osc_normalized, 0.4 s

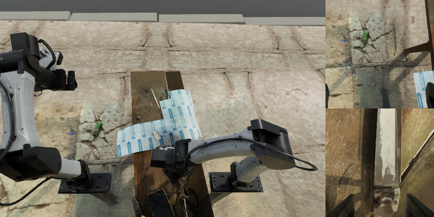R 26 -64 42, 0 3 -100, 56 -83 -2, 52. L 280 359 302, 45 1 -89, 3 -100 0, 98. Camera -180 -7 873, 53 0 -85, -1 -100 0

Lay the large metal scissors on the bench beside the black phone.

[-0.001, -0.002, -0.059, 0.004, 0.000, 0.004, -0.07, 0.000, 0.000, 0.000, 0.000, 0.000, 0.000, -1.00]
